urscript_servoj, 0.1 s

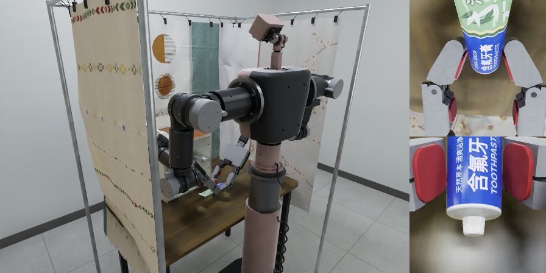R joints -85 96 92 -77 37 87 -100, 301 9 56, -4 68 -74, 100 7 1, 32. L joints -91 -88 -96 99 -41 -102 86, 296 71 91, -1 -61 -79, 100 0 -1, 106. Camera -596 848 805, 72 -60 -34, -64 -77 0
servoj([-1.4810, 1.6694, 1.5988, -1.3450, 0.6389, 1.5163, -1.7502]) # right
rq_move(179) # right
servoj([-1.5953, -1.5367, -1.6688, 1.7239, -0.7083, -1.7733, 1.4933]) # left
rq_move(0) # left

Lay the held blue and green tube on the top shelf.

servoj([-1.5982, -1.5342, -1.6720, 1.7340, -0.7116, -1.7854, 1.4863]) # left
